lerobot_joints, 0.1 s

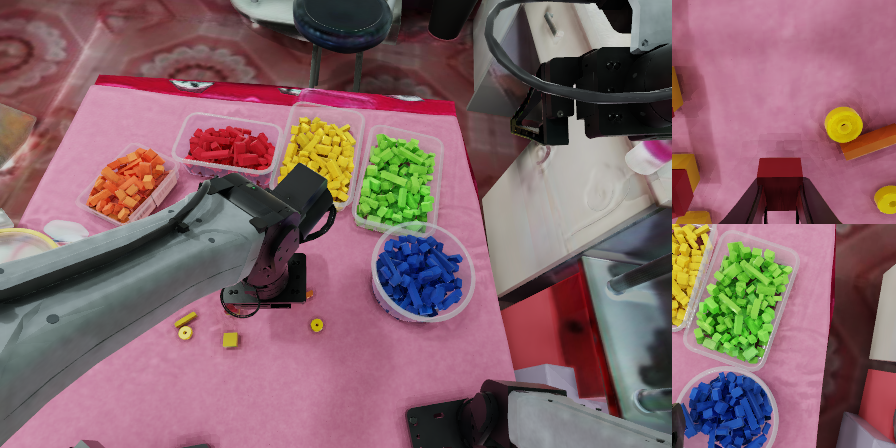R joints -12 77 99 -83 -5 -10, 280 -277 313, 48 -1 -88, -1 -100 0, 98. L joints -42 97 60 -53 0 -36, 210 42 42, -1 0 -100, -11 -99 0, 17. Camera 66 12 560, 43 -15 -89, -14 -99 9
{"right_j1.pos": -12.4, "right_j2.pos": 77.5, "right_j3.pos": 98.8, "right_j4.pos": -83.0, "right_j5.pos": -5.3, "right_j6.pos": -10.2, "right_grip.pos": 100, "left_j1.pos": -42.2, "left_j2.pos": 97.2, "left_j3.pos": 59.9, "left_j4.pos": -53.1, "left_j5.pos": 0.0, "left_j6.pos": -35.8, "left_grip.pos": 17}

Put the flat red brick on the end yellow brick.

{"right_j1.pos": -12.4, "right_j2.pos": 77.5, "right_j3.pos": 98.8, "right_j4.pos": -83.0, "right_j5.pos": -5.3, "right_j6.pos": -10.2, "right_grip.pos": 100, "left_j1.pos": -41.4, "left_j2.pos": 83.4, "left_j3.pos": 57.7, "left_j4.pos": -61.5, "left_j5.pos": 0.0, "left_j6.pos": -35.6, "left_grip.pos": 11}
